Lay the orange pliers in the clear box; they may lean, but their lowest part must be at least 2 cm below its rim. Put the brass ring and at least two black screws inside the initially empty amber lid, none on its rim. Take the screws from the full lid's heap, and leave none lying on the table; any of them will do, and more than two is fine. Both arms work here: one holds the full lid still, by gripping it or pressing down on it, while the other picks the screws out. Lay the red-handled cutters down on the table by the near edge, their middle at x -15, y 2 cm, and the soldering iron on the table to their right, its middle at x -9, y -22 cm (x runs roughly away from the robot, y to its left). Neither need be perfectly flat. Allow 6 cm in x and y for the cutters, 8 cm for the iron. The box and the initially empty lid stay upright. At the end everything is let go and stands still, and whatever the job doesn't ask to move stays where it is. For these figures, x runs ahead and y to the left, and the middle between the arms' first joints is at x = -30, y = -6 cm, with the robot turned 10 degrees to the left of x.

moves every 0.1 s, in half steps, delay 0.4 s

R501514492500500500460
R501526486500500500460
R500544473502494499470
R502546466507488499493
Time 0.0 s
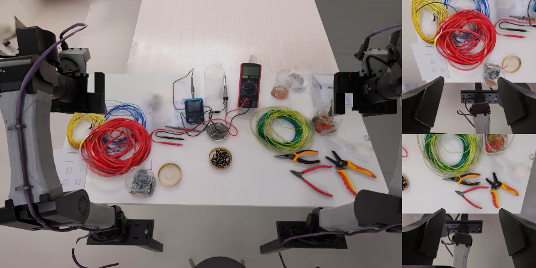C561 R595639344500588547600500499087 L419636347499587549600503497087

R503552463511478498500
R500554466513468499500
R497546479513466499500
R496548480513462502500
R494552478513460502500
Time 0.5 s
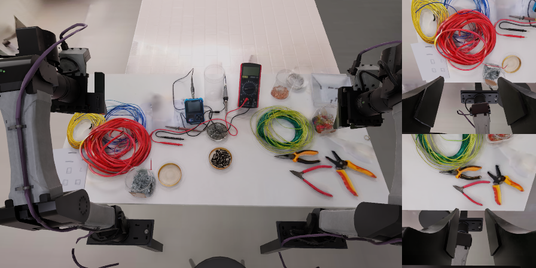C561 R596649338499591542600501500042 L419636347499587549600503497087

R492558472513460502500
R491558471513456502500
R491560471514456501500
R492558472513456502500
R491560471513454502500
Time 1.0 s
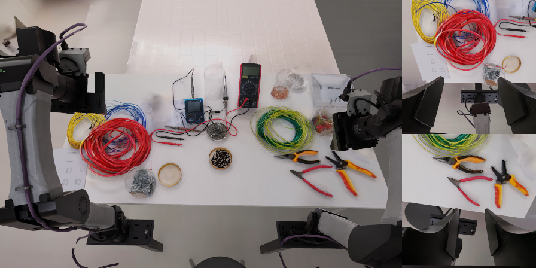C561 R597663330492591541599501517042 L419636347499587549600503497087

R491562471513454502500
R489562469513454502500
R486564475513452502500
R483566480513452502500
R483558486513456502500
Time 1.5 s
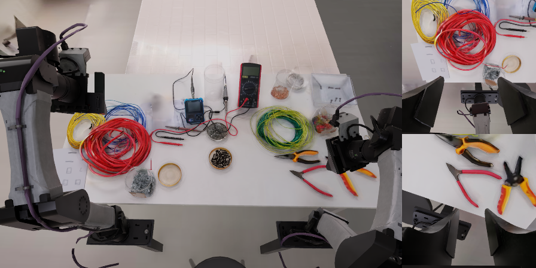C561 R597677321482590539593503537042 L419636347499587549600503497087

R475558495514458504500
R473558505514458504500
R475544508511466504500
R473538515511470504500
R471534522510472505500
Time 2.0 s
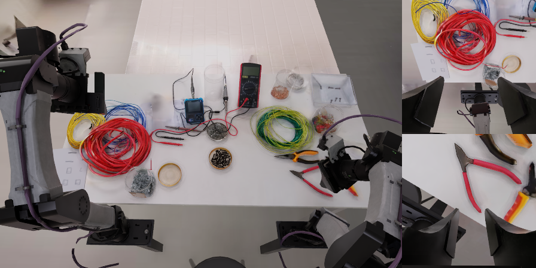C561 R595694314471590534580503560042 L419636347499587549600503497087

R470532518508478506500
R472526516507482508500
R475522517507484508500
R476514513504488507500
R478516506502492509500
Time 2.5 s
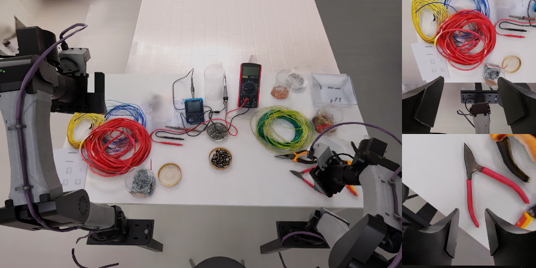C561 R592703315467589531569500573042 L419636347499587549600503497087

R483516502502494509500
R483516499501496510500
R482516497501496510500
R483514499502496509500
R483516499502496509500
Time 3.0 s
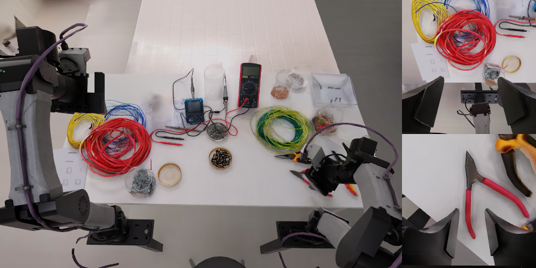C561 R591706318466589531565498576042 L419636347499587549600503497087

R483516499499496508500
R483510499499496508500
R483506499501496507500
R482504494499496508500
R482504494499496508500
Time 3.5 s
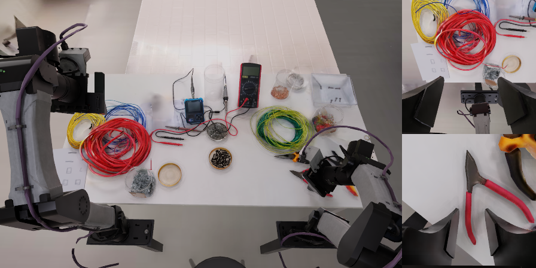C561 R591710318466589531565498576042 L419636347499587549600503497087

R482504494499496508500
R482504494499496508500
R482504494499496508500
R482504494499496508500
R482504494499496508460
R482504494499496508460
R485504497501496507477
R483504493499496508491
R483504493499496508491
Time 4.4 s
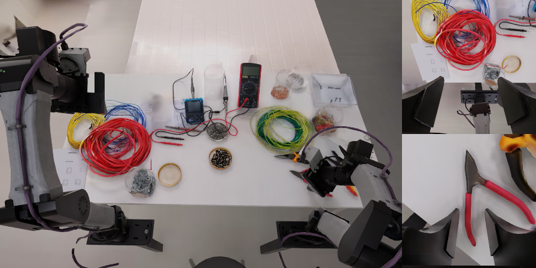C561 R591710318465589531565499576033 L419636347499587549600503497087

R483504493499496508491
R483488493498498507491
R483472493498498507491
R479444491498496507491
R479416494498496507491
R462390499501482504491
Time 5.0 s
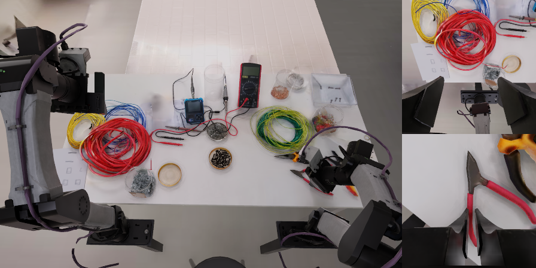C561 R591710318465588532564497577010 L419636347499587549600503497087

R439380494500472503491
R414408480494468505491
R408436471492474507491
R410458467490482506491
R443466478491496505491
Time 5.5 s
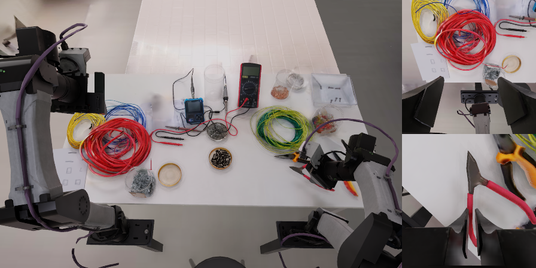C561 R587700319462587530557497582010 L419636347499587549600503497087

R444472488496500501491
R439474494497500500491
R422476499502492499491
R450478512506504498491
R450478522509506498491
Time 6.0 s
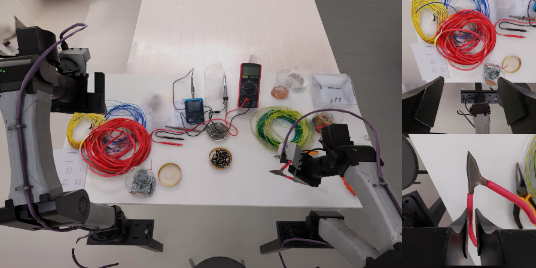C561 R569692315454587517536501593010 L419636347499587549600503497087

R442480524509504498491
R423482522509496498491
R441478527511502501491
R438472535514504501491
R428470536515502503491
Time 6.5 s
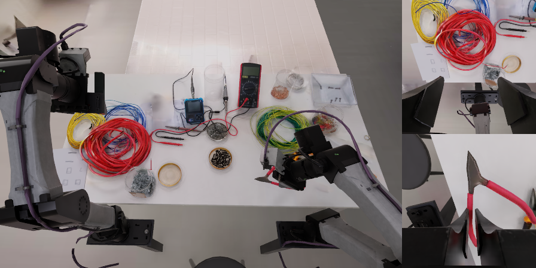C561 R555692310452588506522505597010 L419636347499587549600503497087

R408472532515496503491
R429472535515502505491
R428472536515502505491
R418470534514498507491
R400472531514492507491
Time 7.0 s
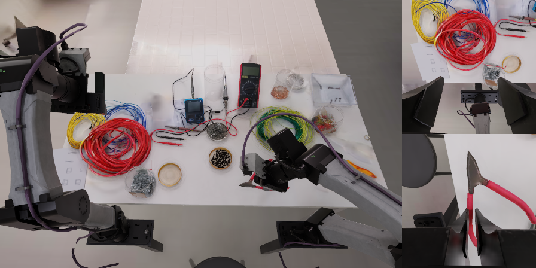C561 R543693308454589500512506599010 L419636347499587549600503497087

R421472531515498508491
R420472533515498508491
R414470529514496509491
R395472528512492508491
R416472528514498509491
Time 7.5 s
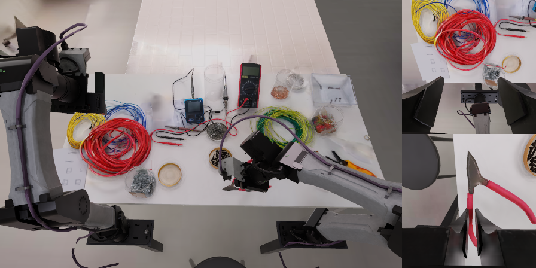C561 R529694308455589495501506600010 L419636347499587549600503497087

R416476528514496509491
R413480525511494509491
R396486524511488509491
R416482525511492509491
R425500523511488509491
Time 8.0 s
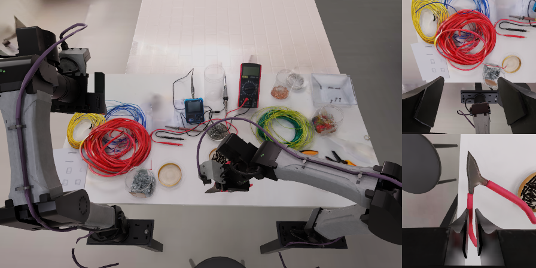C561 R516694307455589491491506599010 L419636347499587549600503497087

R432512522509484511491
R429522519509480511491
R441508517510484512491
R446500517510490515491
R452498521509496516491
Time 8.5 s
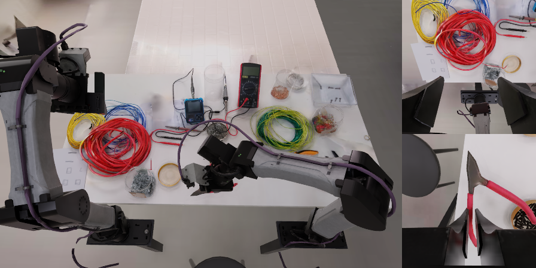C561 R504698307457589487482506598010 L419636347499587549600503497087

R456506520507498515491
R463510516505498512491
R469510513505498509491
R477506510504498507491
R481508509504500507491
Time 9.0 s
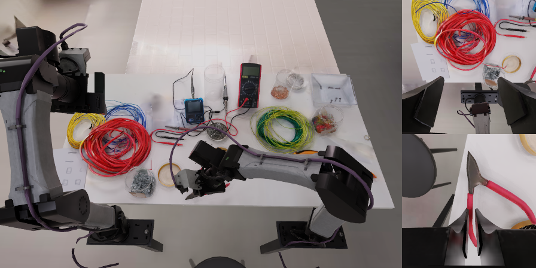C561 R498705308457589485475504597010 L419636347499587549600503497087

R484510506502500506491
R485512507502500506491
R485514507
R485508507502500506491
R485504507502500506491
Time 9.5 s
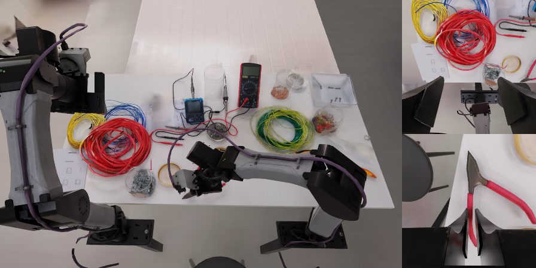C561 R497707309455588486474502597010 L419636347499587549600503497087

R485498507502500506491
R485498507
R487498506
R487498506
R488498505
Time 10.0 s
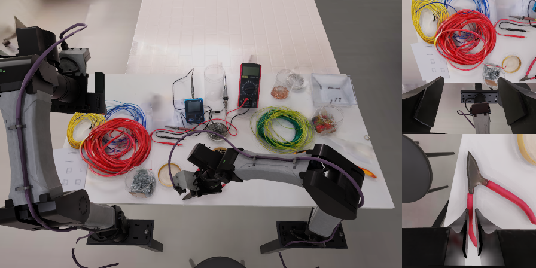C561 R496709309455588486474502597010 L419636347499587549600503497087

R491498505
R493496504
R494496502
R497496503
R497496503
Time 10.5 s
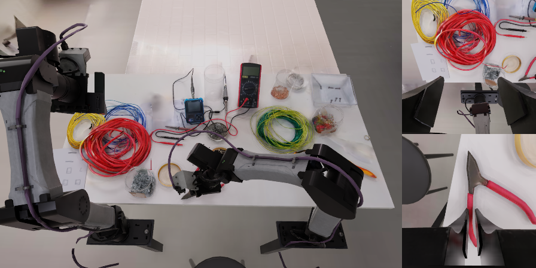C561 R495709309454588486474501597010 L419636347499587549600503497087

R497496503
R497496503
R497496503
R497496503
R497496503
R498496501
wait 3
R500498500502500499522
R500498500502500499522
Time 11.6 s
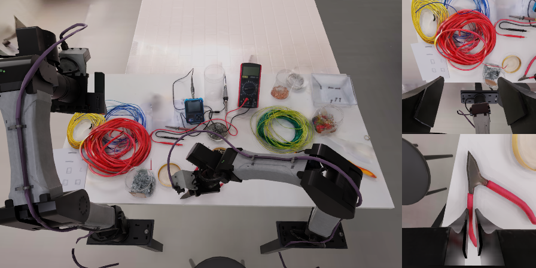C561 R495709309453587487474501597010 L419636347499587549600503497087

R500498500500500500518
R504502499
R506504498
R506504498
R506504498
R509488498
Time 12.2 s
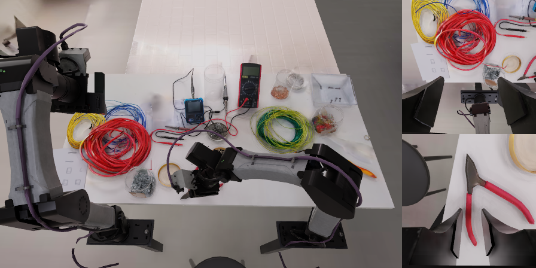C561 R494709310453587487474500597031 L419636347499587549600503497087

R510472499
R520446501500502497500
R525418505500504500500
R547396515503510503540
R572390522503514503540
R595420524500514500532
R602452520499512498508
R606478512496508495505
R582500497493504492500
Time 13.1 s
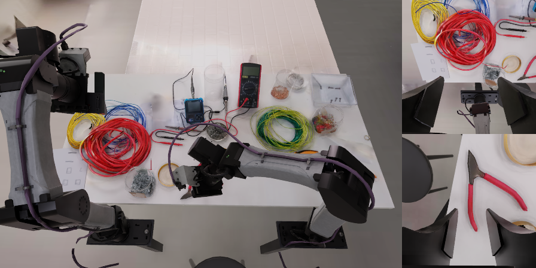C561 R497699310452587488476500597058 L419636347499587549600503497087

R580506497495502494500
R582508500496502495500
R597508505497504497500
R575504501
R572504498497500500500
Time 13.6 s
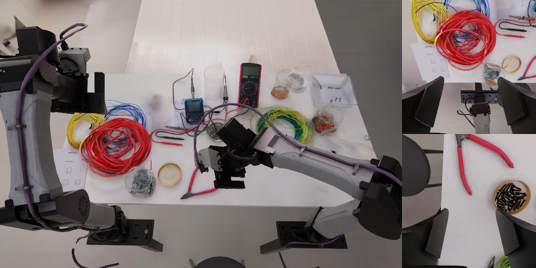C561 R514689317450587494485499599077 L419636347499587549600503497087

R579508500496500498500
R596510501496502498500
R573506495
R570506489494498500500
R576508493494498500500
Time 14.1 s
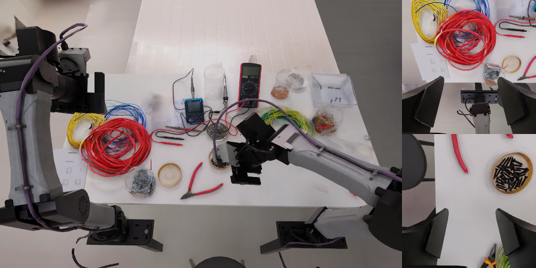C561 R526689321450587497490498599077 L419636347499587549600503497087

R594510495494502500500
R572508488
R565508483494496500500
R570510487493496501500
R587510491493502501500
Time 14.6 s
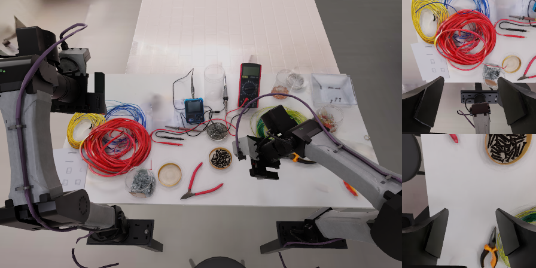C561 R544690326450587501497498600077 L419636347499587549600503497087

R565510483493500501500
R558510481491496502500
R562510483491496502500
R582512490489500502500
R556508488490498501500
